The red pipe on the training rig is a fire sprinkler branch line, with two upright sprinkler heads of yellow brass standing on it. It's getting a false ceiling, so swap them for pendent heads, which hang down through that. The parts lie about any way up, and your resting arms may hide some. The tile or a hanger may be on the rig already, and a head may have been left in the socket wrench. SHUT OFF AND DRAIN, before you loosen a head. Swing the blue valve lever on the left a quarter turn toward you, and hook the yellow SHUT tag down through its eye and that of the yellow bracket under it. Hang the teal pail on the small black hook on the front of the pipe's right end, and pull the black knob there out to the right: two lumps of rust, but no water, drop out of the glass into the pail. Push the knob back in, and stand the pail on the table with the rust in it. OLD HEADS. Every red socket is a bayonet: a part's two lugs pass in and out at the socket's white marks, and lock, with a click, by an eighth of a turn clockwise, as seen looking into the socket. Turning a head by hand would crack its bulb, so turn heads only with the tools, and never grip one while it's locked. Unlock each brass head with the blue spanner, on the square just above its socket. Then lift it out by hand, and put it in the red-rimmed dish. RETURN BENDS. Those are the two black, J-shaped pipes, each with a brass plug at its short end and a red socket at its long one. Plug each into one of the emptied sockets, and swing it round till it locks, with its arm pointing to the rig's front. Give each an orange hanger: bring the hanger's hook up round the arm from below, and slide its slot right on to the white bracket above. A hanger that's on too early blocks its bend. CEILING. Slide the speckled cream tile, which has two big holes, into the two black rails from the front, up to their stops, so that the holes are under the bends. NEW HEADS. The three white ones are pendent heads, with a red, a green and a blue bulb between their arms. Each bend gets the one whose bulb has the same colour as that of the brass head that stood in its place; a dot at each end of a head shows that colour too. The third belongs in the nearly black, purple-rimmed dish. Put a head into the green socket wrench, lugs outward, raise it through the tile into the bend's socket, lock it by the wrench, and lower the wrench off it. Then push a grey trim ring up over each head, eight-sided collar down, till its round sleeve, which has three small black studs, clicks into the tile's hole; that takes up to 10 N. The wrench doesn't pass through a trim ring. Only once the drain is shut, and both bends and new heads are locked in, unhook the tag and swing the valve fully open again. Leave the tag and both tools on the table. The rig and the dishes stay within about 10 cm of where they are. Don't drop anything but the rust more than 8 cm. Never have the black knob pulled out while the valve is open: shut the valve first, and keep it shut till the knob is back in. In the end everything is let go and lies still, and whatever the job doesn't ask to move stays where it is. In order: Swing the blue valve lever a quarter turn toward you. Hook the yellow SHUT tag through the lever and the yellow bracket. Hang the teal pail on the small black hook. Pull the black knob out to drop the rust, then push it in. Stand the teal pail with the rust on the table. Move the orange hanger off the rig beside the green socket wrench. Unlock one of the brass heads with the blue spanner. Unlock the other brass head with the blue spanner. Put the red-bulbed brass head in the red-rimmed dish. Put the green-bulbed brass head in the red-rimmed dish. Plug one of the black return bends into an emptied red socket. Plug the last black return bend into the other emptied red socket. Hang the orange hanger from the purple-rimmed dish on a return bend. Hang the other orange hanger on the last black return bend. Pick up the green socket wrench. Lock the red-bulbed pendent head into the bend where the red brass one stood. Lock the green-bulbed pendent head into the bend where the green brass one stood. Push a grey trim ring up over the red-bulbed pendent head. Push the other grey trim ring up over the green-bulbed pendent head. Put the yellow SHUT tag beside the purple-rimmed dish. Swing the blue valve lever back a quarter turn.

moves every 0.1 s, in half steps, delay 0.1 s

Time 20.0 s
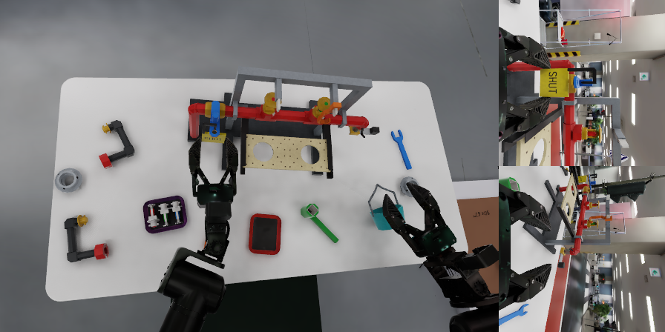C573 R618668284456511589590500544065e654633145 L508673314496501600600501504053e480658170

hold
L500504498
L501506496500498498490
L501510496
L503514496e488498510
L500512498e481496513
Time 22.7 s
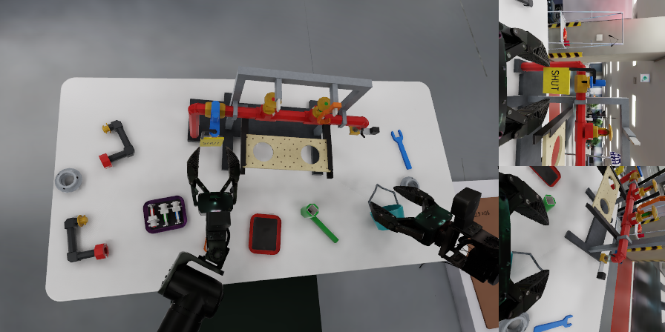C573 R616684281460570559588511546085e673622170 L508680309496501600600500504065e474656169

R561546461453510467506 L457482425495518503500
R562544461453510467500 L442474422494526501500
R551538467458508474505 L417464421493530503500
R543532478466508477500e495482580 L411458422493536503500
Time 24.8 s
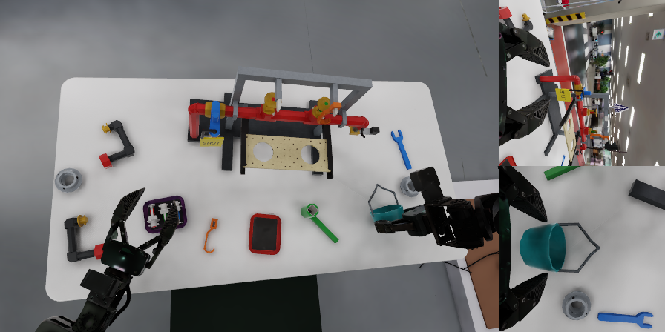C573 R634708267495599514595500533094e674616201 L481667279537510592593501462065e432616152

R500506500498500500464
R500504500498500500464e500494508
R500502500498500500469e503492507
R502502498500500500476
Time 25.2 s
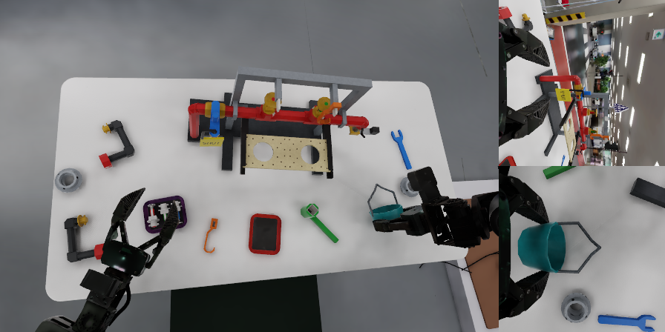C573 R634709267495599513594500533082e673616202 L481667279537510592593501462065e432616152

R502500498500500500476
R502500498500500500476
R500484498
R500468500
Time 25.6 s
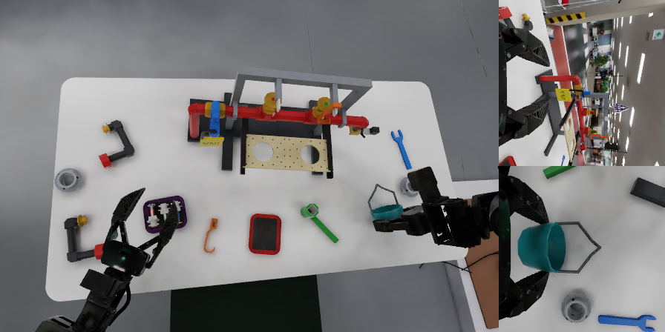C573 R634708267495599513595500533083e674615202 L481667279537510592593501462065e432616152

R503460505
R503458507
R503474507
R501490506e505486505
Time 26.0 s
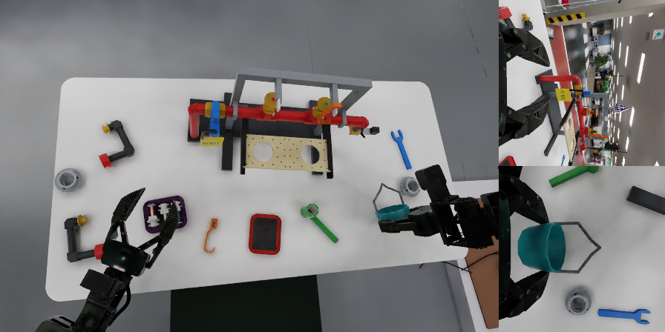C573 R634702267495599513595501533083e675612202 L481667279537510592593501462065e432616152

Re503488505
hold
hold
hold
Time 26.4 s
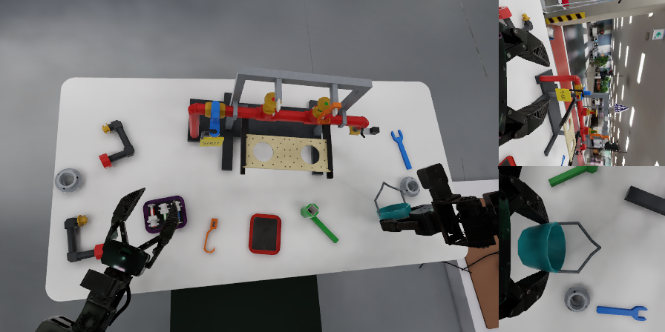C573 R634701267496599513594500533083e676611202 L481667279537510592593501462065e432616152

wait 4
R488496518514502503490
R476494538530506504490
R470494541538508505490
R466494540539508508490
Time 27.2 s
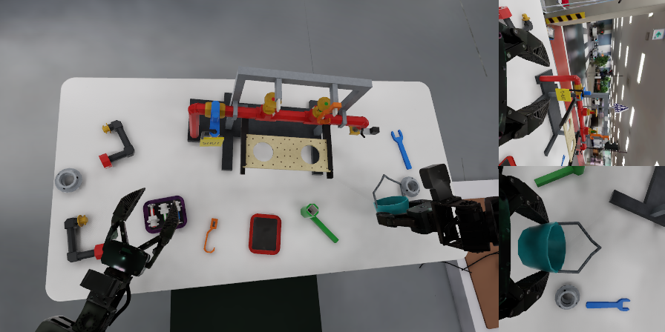C573 R631699274494596529596497529083e678609198 L481667279537510592593501462065e432616152

R466494538540506506490
R464494540540508506490
R462496539539508508490
R461496541541508508490
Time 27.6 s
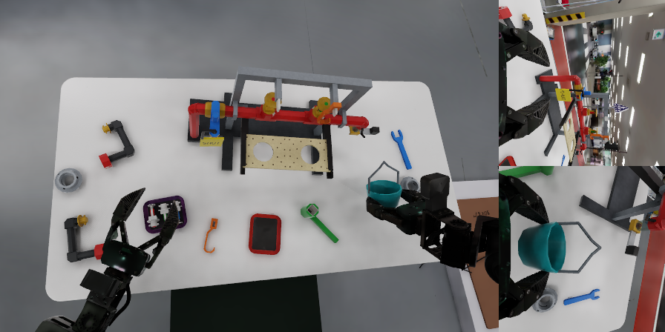C573 R624697286493581558597493522083e679609191 L481667279537510592593501462065e432616152

R460500539539508508490
R460502537537510509490
R465500542539510510490
R465502544541510508490
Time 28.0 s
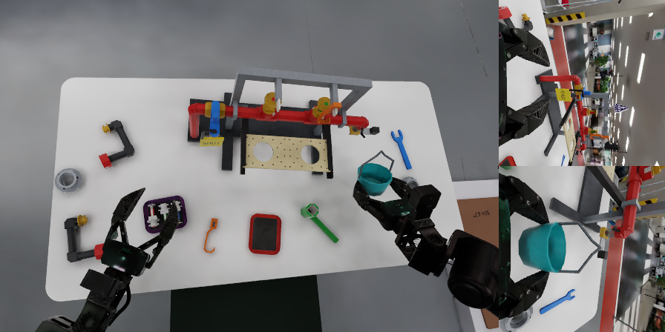C573 R616693297493558581599493514083e674621186 L481667279537510592593501462065e432616152

R465504542539510508490
R463504542539510510490
R466500548539510510490e408586490
R466502548539510508490
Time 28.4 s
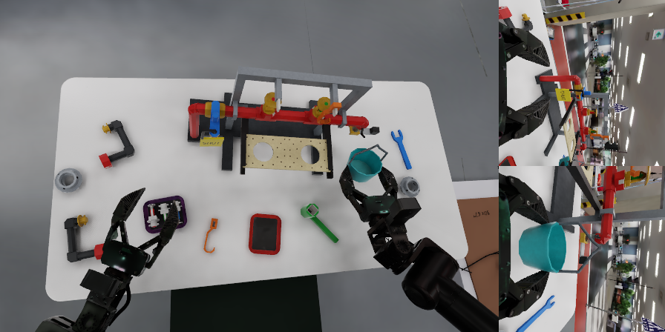C573 R609691307496528596600496506083e660638183 L481667279537510592593501462065e432616152

R475500544535510507490
R478504539529508506490
R486502530520506504490
R490506520512506502490
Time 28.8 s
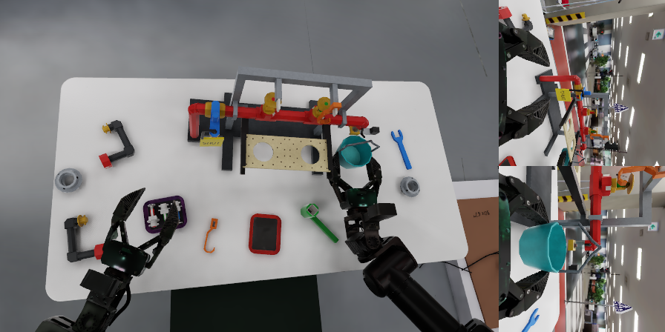C573 R603690316500504600600500500082e642650185 L481667279537510592593501462065e432616152

R496502509506502501490
R497504504
hold
hold
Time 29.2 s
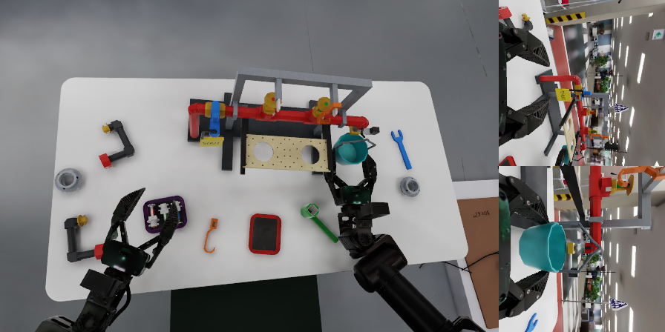C573 R602690318502500600600501498082e637653187 L481667279537510592593501462065e432616152

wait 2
R502502500500502498490
R504504501500504498490
R503502507
R500500512
R500498512
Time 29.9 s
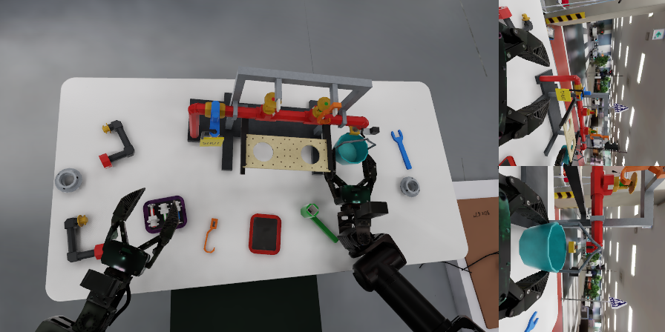C573 R602690318503500600600500497082e636653188 L481667279537510592593501462065e432616152

R500500512
R502500513
R502500511
R502498513
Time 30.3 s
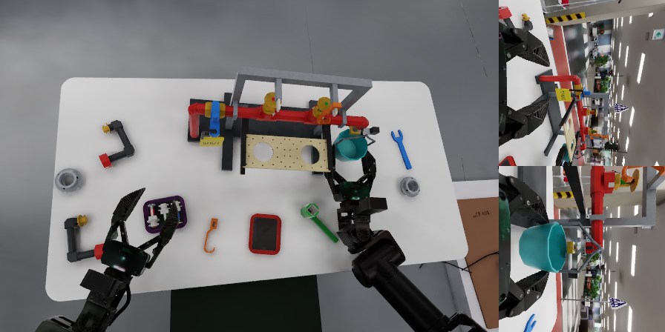C573 R602690321503500600600500497082e635653190 L481667279537510592593501462065e432616152

R501500515
R502498513
R503504507
R501510504
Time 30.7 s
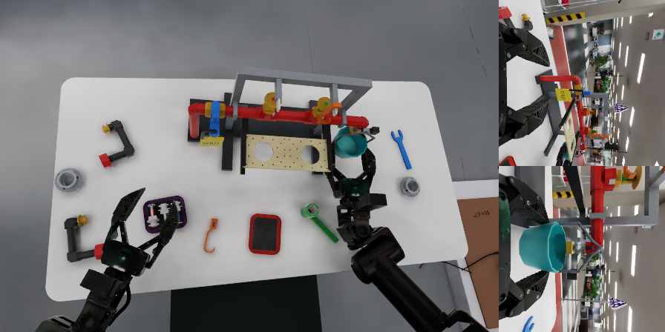C573 R602691323503500600600500497082e634653192 L481667279537510592593501462065e432616152

R501512504
R501512504
R502512502
R500514502
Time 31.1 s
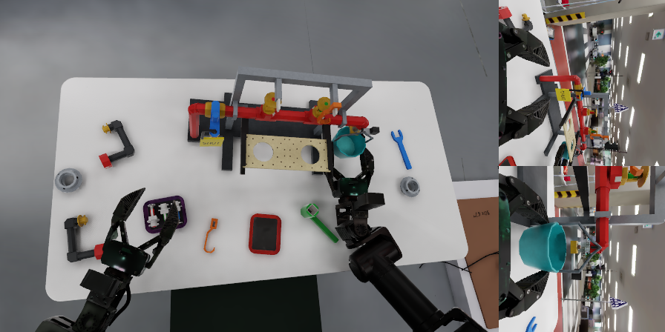C573 R603693323503500600600500497082e632653193 L481667279537510592593501462065e432616152

R500508502
hold
hold
hold
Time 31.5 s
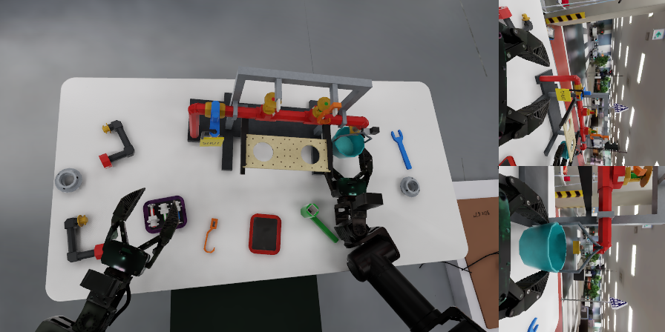C573 R602694324503499600600500497082e631654193 L481667279537510592593501462065e432616152

R500502500500500500514
R500502500500500500513
R500500500500500500511
R500498500500500500506
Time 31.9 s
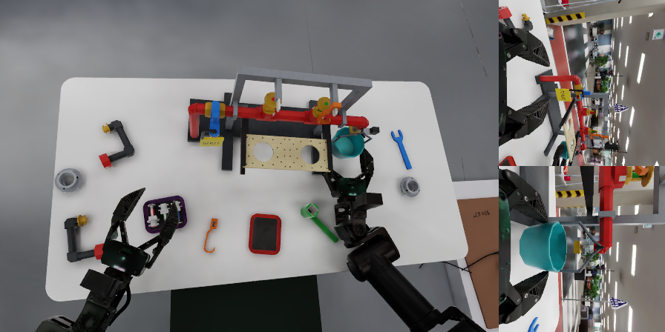C573 R603695324503500600600500497091e631654194 L481667279537510592593501462065e432616152

hold
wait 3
R500500498
R499500494
R500500478
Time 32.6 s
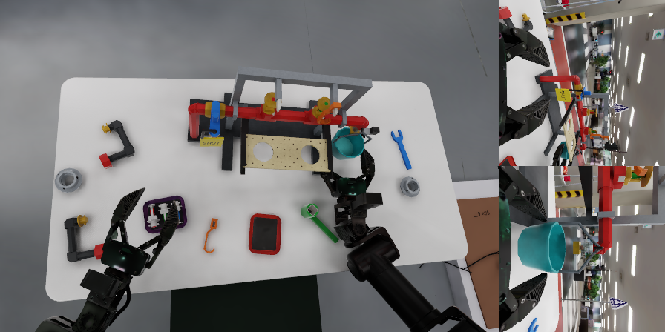C573 R602694324503500600600500497095e631654193 L481667279537510592593501462065e432616152

R499502463
R499504443
R495504430500498498500
R499496429501496486495
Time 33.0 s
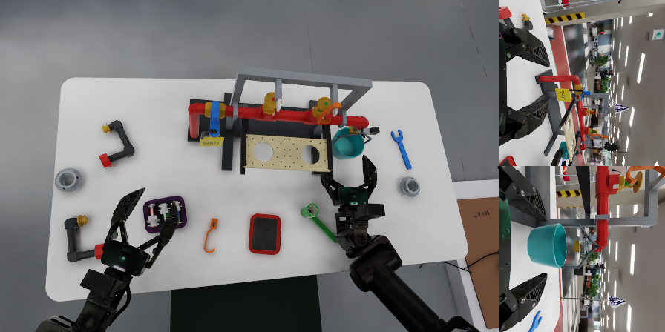C573 R603693316504499600600500496095e635653187 L481667279537510592593501462065e432616152

R505486434503496476495
R512468449505492462486
R516458460506490450488
R524446472507488440480
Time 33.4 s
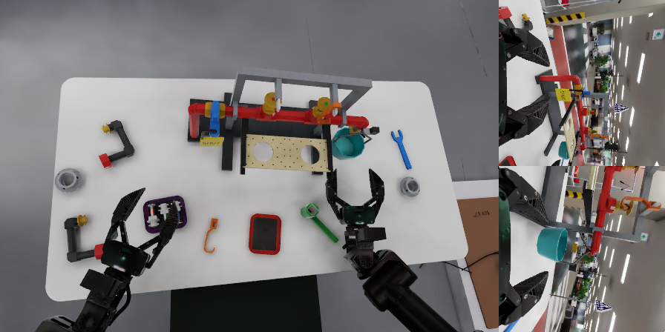C573 R605689304499495600597477500087e646648180 L481667279537510592593501462065e432616152

R523442476508488436485
R527450487511488435481
R525458499511488435487
R529476518509488434484e541458510
